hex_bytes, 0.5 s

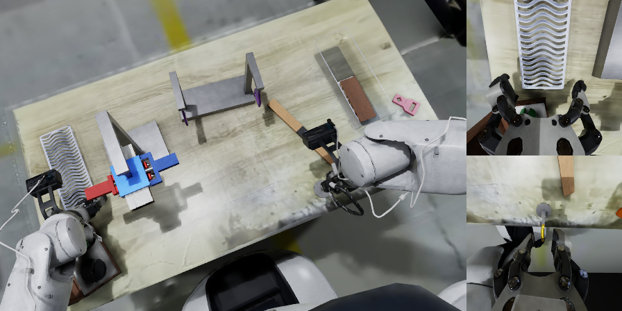R 238 799 150, -1 100 0, 91 1 41, 37. L -386 887 111, -20 88 43, 90 0 43, 114. Camera 908, 0 96 26, 100 0 0

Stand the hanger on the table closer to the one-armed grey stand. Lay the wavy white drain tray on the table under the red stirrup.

7FE80485D7EF8027FFFFF8017FF85A7F67F081A63C
